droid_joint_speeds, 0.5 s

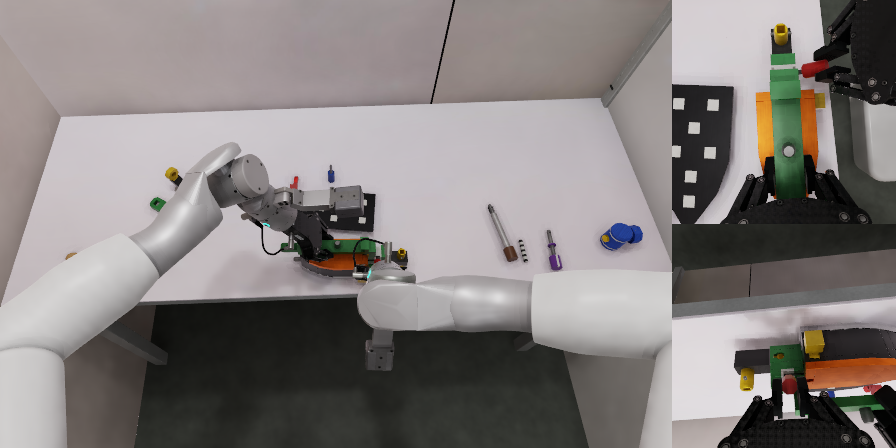R joints 92 27 -114 -103 -38 3 62, 473 -77 76, 50 -1 -86, 2 100 0, 13. L joints -79 24 90 -62 -32 27 -58, 514 17 83, 0 -49 -87, -100 0 0, 26. Camera 147 -7 867, 47 1 -88, 0 -100 -1

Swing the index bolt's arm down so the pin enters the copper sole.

[-0.06, -0.10, -0.25, -0.12, -0.37, 0.51, 0.02, 1.00, 0.00, 0.00, 0.00, 0.00, 0.00, 0.00, 0.01, 1.00]
